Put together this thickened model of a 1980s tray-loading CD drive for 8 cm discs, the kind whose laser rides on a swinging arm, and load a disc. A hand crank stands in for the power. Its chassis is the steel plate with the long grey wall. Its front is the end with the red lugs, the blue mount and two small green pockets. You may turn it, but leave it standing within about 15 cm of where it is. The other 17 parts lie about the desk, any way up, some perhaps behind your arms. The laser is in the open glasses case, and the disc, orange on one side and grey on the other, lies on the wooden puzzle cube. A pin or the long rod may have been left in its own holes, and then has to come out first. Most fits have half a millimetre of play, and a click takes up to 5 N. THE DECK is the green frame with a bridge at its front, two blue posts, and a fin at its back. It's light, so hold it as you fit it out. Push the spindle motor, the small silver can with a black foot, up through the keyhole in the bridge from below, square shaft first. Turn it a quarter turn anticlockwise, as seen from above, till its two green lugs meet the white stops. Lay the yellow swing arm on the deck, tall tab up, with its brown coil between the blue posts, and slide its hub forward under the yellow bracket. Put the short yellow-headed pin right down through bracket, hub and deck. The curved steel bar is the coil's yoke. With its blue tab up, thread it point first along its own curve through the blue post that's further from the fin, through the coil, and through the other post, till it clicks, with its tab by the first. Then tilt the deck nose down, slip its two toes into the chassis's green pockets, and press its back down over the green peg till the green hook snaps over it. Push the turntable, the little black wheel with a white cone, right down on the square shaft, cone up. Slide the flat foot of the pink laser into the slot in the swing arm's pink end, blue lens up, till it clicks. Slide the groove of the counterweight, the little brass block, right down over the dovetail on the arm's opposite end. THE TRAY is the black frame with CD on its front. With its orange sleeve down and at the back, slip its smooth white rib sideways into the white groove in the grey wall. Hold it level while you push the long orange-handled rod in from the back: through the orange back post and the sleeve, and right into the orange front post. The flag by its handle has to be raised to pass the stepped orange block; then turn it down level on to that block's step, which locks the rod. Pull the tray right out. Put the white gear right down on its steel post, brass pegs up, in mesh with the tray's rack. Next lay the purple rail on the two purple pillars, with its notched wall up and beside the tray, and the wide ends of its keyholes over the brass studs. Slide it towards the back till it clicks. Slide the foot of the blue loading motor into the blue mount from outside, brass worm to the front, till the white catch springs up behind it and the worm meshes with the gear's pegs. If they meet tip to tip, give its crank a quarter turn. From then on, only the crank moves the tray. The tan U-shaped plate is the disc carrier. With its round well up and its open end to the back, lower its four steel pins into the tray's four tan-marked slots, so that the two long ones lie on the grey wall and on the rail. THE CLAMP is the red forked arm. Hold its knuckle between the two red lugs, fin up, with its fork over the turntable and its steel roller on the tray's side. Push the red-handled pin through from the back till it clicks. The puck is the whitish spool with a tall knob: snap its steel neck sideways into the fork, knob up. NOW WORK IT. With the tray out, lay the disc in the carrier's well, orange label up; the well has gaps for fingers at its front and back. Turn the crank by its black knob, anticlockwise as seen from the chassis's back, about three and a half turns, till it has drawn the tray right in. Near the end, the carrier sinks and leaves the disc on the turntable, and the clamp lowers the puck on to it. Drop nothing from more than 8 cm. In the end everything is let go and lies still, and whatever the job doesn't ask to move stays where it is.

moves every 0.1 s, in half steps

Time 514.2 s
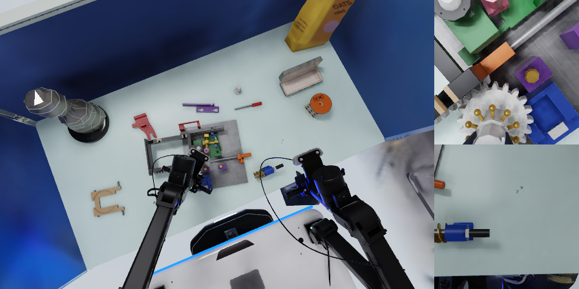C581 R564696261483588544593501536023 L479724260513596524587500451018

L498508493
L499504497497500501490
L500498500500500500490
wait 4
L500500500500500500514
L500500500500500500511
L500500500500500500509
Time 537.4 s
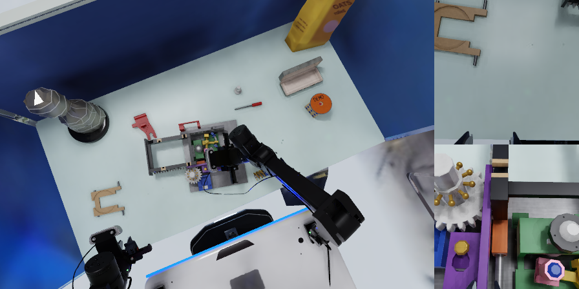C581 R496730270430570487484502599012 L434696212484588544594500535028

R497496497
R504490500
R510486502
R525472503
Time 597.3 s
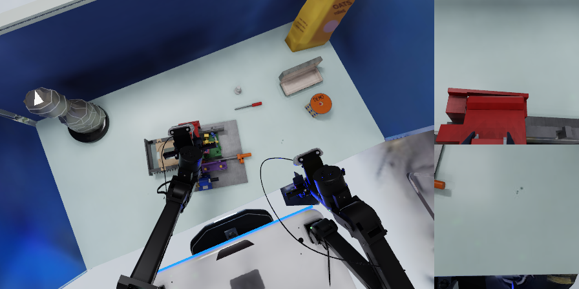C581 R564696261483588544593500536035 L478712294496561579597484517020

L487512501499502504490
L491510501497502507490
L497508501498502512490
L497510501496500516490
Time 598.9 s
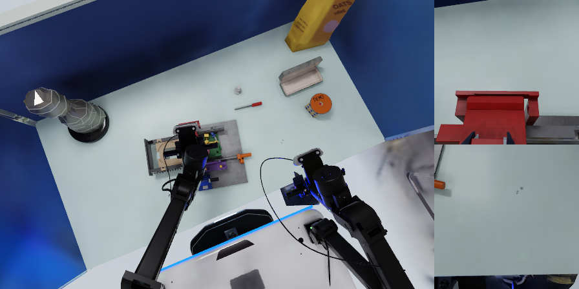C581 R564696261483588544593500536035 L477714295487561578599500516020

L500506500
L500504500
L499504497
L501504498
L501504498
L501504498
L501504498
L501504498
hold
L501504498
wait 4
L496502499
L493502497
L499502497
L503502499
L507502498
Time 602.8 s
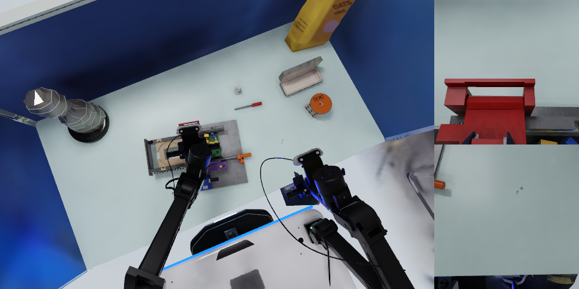C581 R564696261483588544593500536035 L479717294486564576599502517020

L503476508507500498490
L499476508507500498490
L495476507507500498490
L495476507507500498490
L497476507507500498490
L497476507507500498490
L497478507507500498490
L497476507507500498490
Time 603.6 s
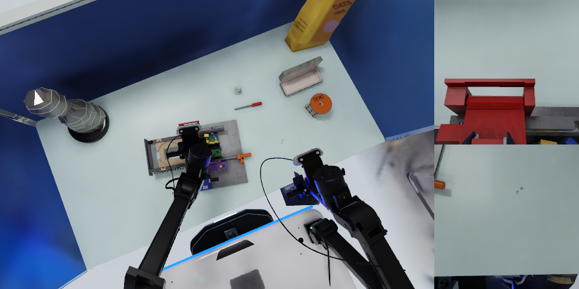C581 R564696261483588544593500536035 L479717294487564576599501516020

L497476507507500498490
L497478507507500498490
L497480507506498500490
L497482507506498500490
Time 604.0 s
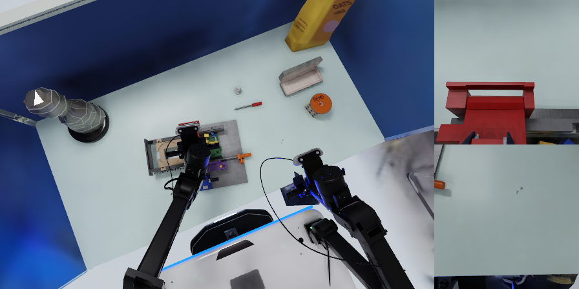C581 R564696261483588544593500536035 L478716294487563576599500516020

L498488506
L499490504
L499494502
hold
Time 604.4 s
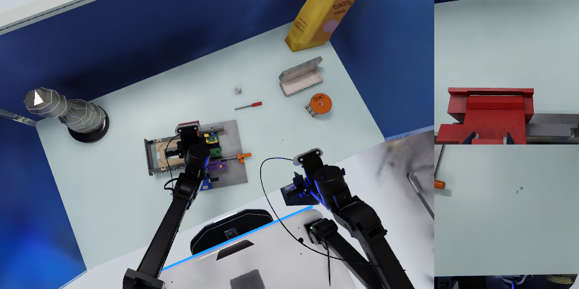C581 R564696261483588544593500536035 L478715295487562577599500517020

hold
L498504499
L498510499
L500514500
L500520500
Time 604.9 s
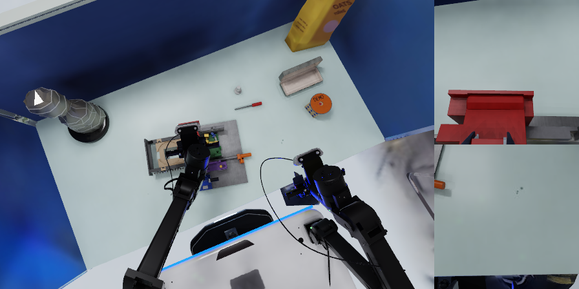C581 R564696261483588544593500536035 L478714295487561578599499517020

L499520497
L499518497
L501518496
L500518496
L499518497
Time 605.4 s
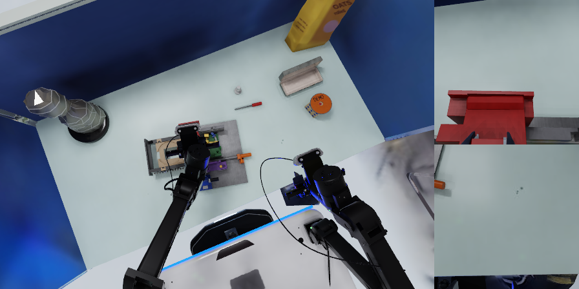C581 R564696261483588544593500536035 L478715295487560579599499517020

L499518497
L499516497
L499512497
L501506498
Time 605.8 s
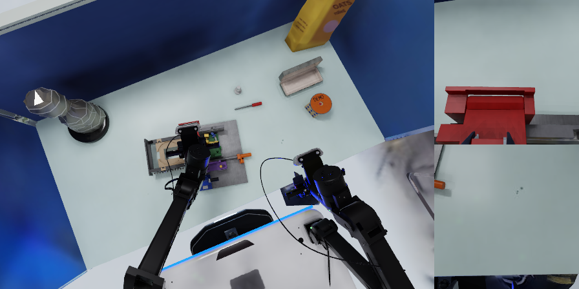C581 R564696261483588544593500536035 L478716295487561578599499517020

L501504498
hold
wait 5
R494506515502492501500
R491514529504484501500
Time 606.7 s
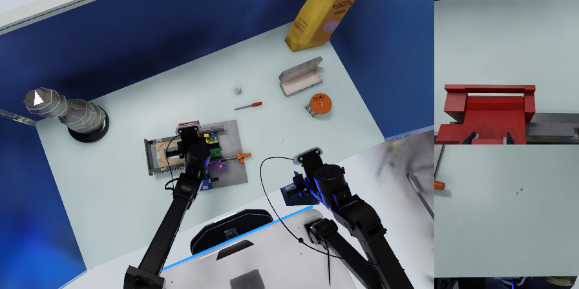C581 R563697262482588544593500538035 L478717295487562578599500517020

R482524551505468504489
R475526563509458505489
R478516545507468503493
R478514545509466504500
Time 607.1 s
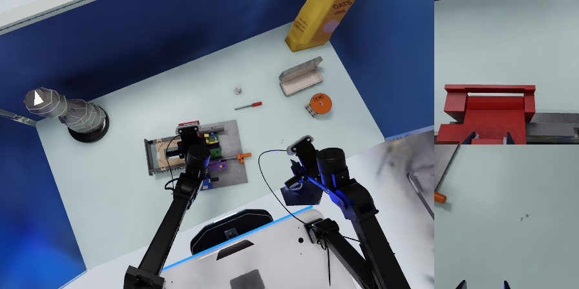C581 R561702271473587542585501553024 L478717295487562578599500517020

R478522556509462504500
R481516542509470505500
R479516543510468506500
R477520553510462506500
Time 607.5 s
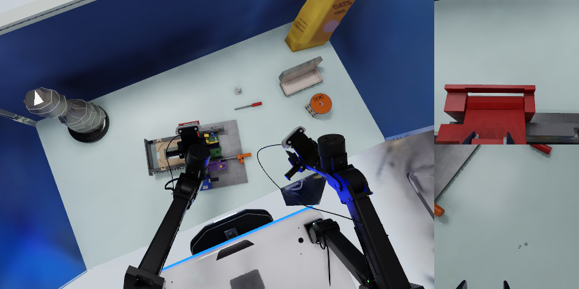C581 R558707281462584539572500569024 L478717295487562578599500517020

R481516542507470503500
R479510543509468504500
R474514556510460506500
R481514542509470505500
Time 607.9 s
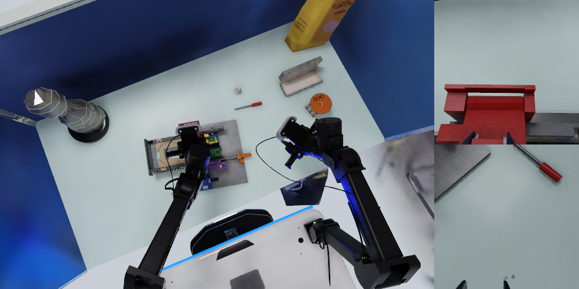C581 R556711290454583533558499582024 L478717295487562578599500517020

R480512541510468506500
R475514553510462508500
R482514540509470505500
R480512540509468505500
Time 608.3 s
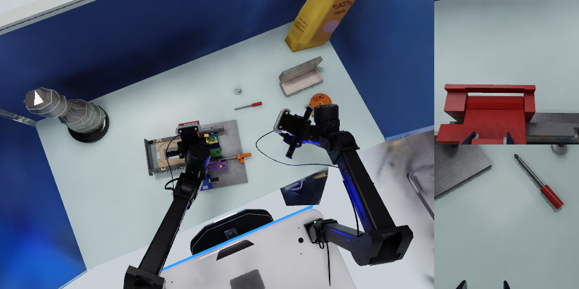C581 R553715298447580528542496591024 L478717295487562578599500517020

R475514553510462508500
R481516538506470507500
R482516534506468507500
R477516547508462507500
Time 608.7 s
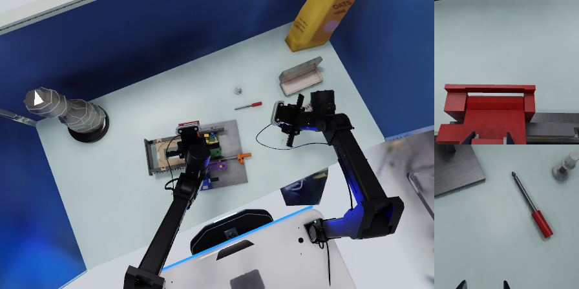C581 R550719308440578520524493597024 L478717295487562578599500517020

R482514534504472506500
R481516531504468506500
R477514543508464507500
R482516529504472506500
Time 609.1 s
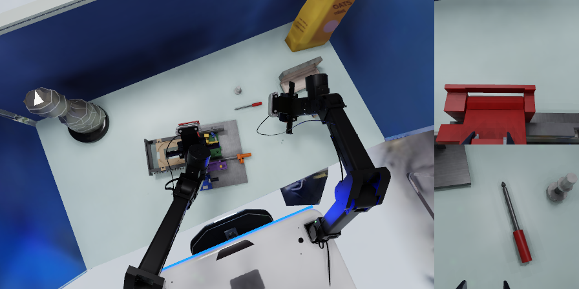C581 R548724317436576512505489599024 L478717295487562578599500517020

R485514522502474507500
R483508528503472508500
R484512526503474508500
R488508515502478507500
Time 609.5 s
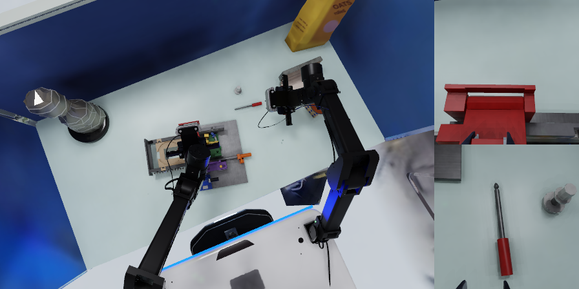C581 R546727323434575504491486599024 L478717295487562578599500517020

R489502513500482506500
R490502509500486506500
R490502505498488506500
R490500505500488506500
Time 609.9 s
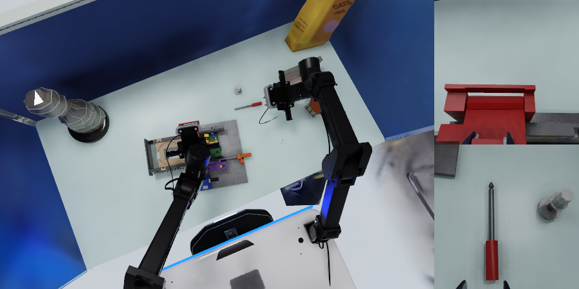C581 R545729327433574500483485597024 L478717295487562578599500517020

R490498505500490506500
R490498505498490506500
R490498505498490506500
R493498497498494506500
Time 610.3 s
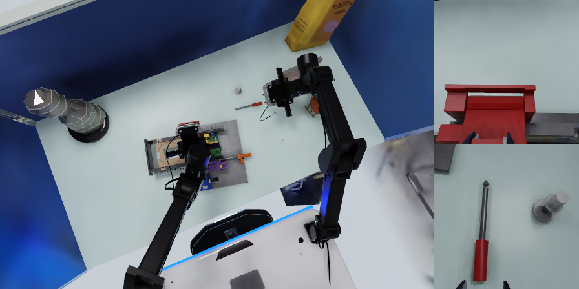C581 R544730329433574497478484596024 L478717295487562578599500517020

R494496493498496506500
R494492493498498506500
R491490495
R492492493
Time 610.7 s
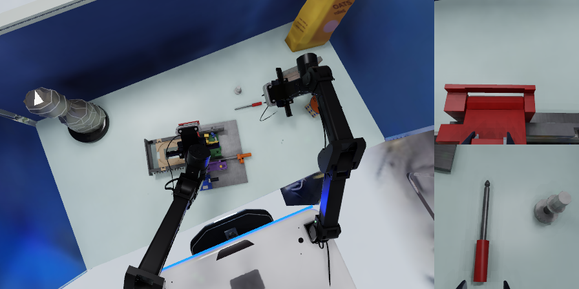C581 R544730329433574497477483596024 L478717295487562578599500517020

R494492493
R496494494
R497496497
hold
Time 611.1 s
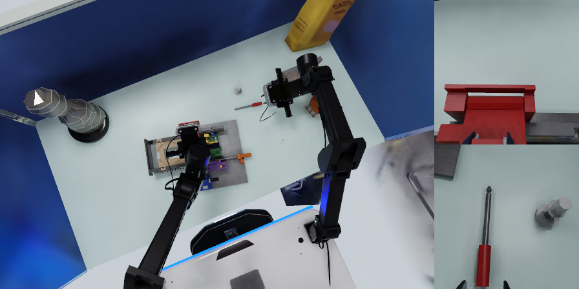C581 R543729328431573496477484596024 L478717295487562578599500517020

hold
hold
R496510500
R494520500
R489532500499500502500
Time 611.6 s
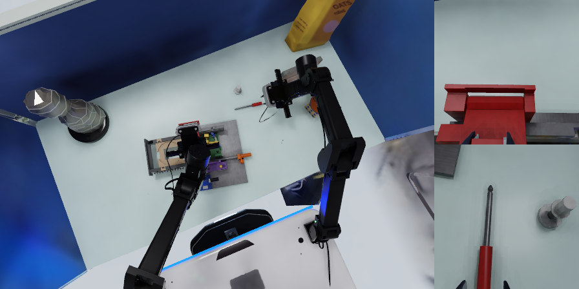C581 R543731328431572495477484596024 L478717295487562578599500517020

R489534502
R490532503497502503500
R493530502
R493524502
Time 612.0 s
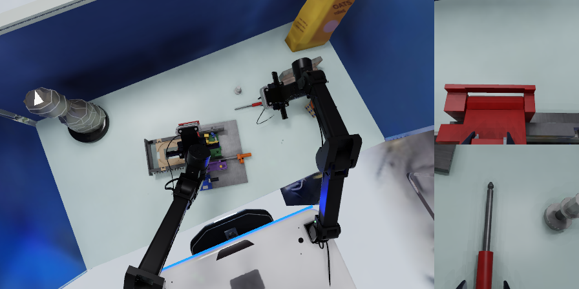C581 R541736328430571495477484596024 L478717295487562578599500517020

R493522502
R494520500
R494520500
R493518502
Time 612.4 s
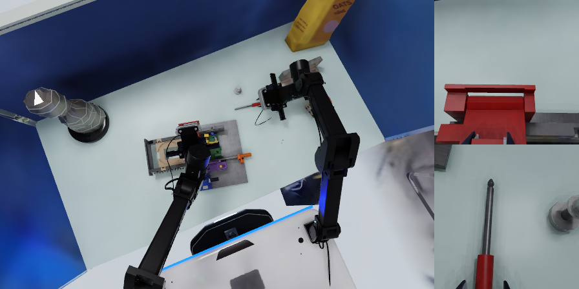C581 R540739328430571495477484596024 L478717295487562578599500517020

R493518502
R497514501
R500510500
R500506500498500499476
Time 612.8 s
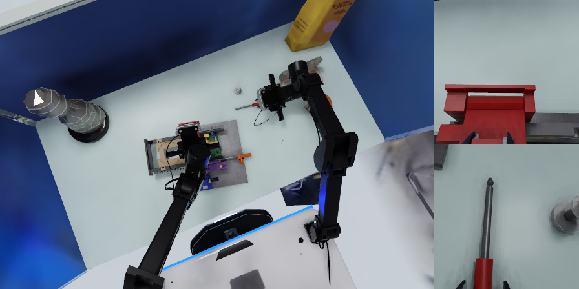C581 R539740328430571495477484596024 L478717295487562578599500517020

R500506500498500499476
R500504500498500499489
R500504500500500500489
R500504500500500500489
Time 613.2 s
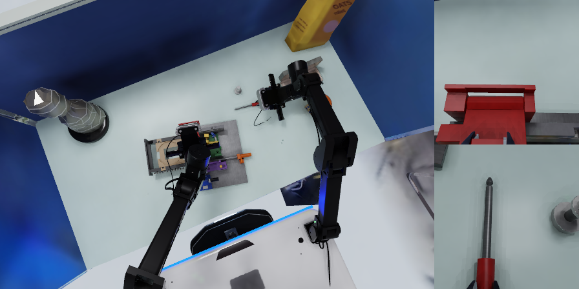C581 R539741328430571495477485596012 L478717295487562578599500517020

R500504500
R503504499
R503504499
R503504499
R503504499
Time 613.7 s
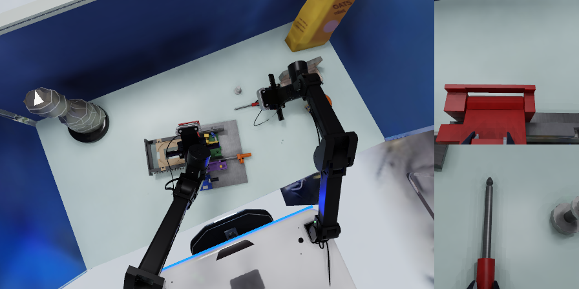C581 R539741328429570495477484596012 L478717295487562578599500517020

R503504499
R503504499
R502504501
hold
R502502501
R502502501
R502502501
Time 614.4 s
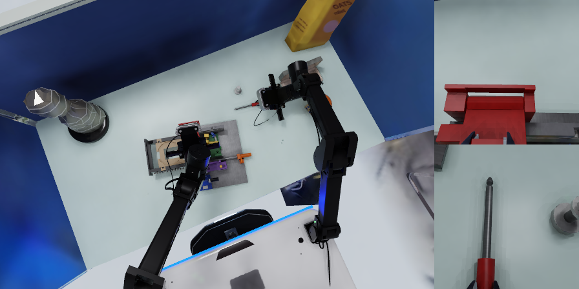C581 R539741328429571495477485596012 L478717295487562578599500517020

hold
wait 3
R502488501
R502476501
R495456496
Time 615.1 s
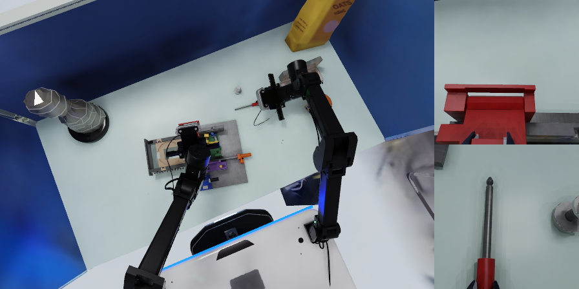C581 R540740328432573494476486596012 L478717295487562578599500517020

R486436492498502506490
R464424482495502509490
R446422474494502510490
R431434462490502509490
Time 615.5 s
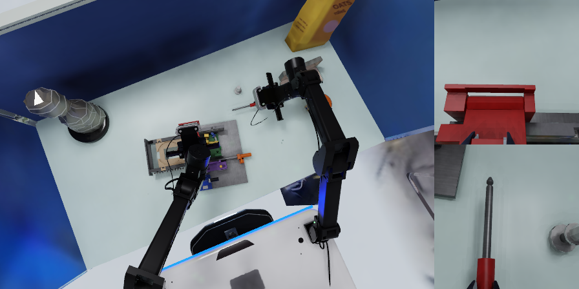C581 R536733325433574493477489597012 L478717295487562578599500517020

R428444459487504510490
R441454464488506508490
R440456466488506508490
R438454465488506508490
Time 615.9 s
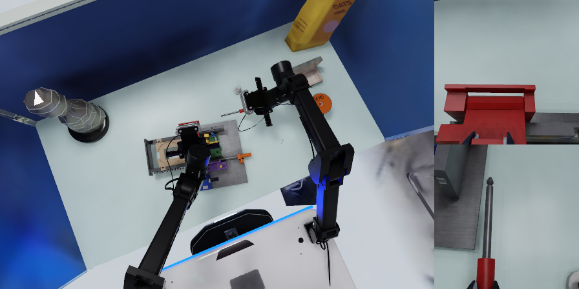C581 R525727317434574488479497598012 L478717295487562578599500517020

R438452465489506511490
R457462479494502510490
R463466484494502510490
R465468484494504510490
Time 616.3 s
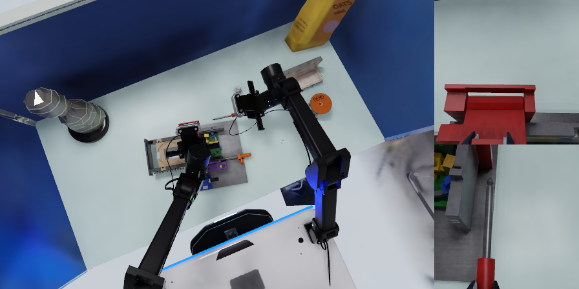C581 R518724313434574486482502598012 L478717295487562578599500517020

R461468478492502510490
R462466481494502510490
R471468487496502511490
R476468491498502512490
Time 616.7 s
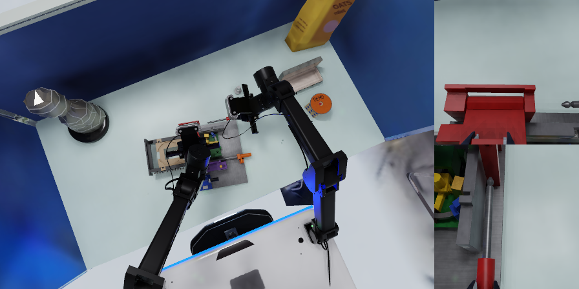C581 R514723310435574485483505598012 L478717295487562578599500517020

R476474491498500512490
R476480491498500512490
R475482488496500511490
R477480489498500512490
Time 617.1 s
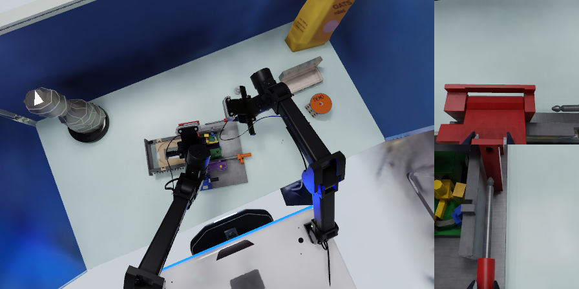C581 R512724308435574484484507598012 L478717295487562578599500517020

R481478493498500512490
R486476497500500511490
R487474499500498511490
R487474499500498511490
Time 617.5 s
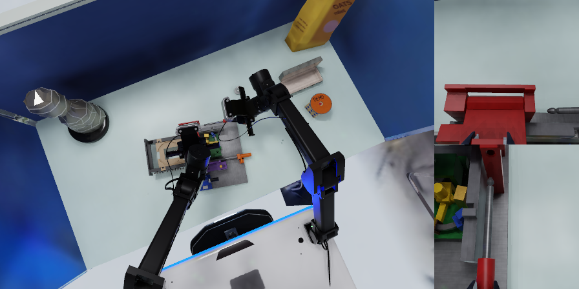C581 R511724308435574484484507598012 L478717295487562578599500517020

R488474498499498513490
R491478496498498512490
R491480496498498510490
R492484499500500506490
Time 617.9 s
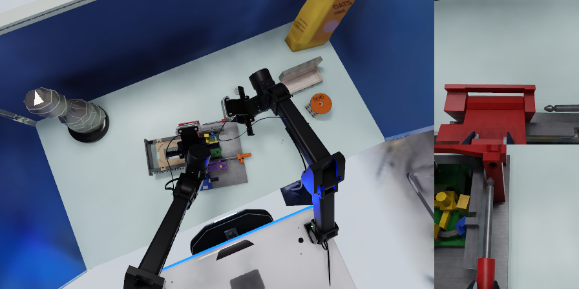C581 R510722308432572483483507598012 L478717295487562578599500517020

R496490499
R497492501
R498498499
hold
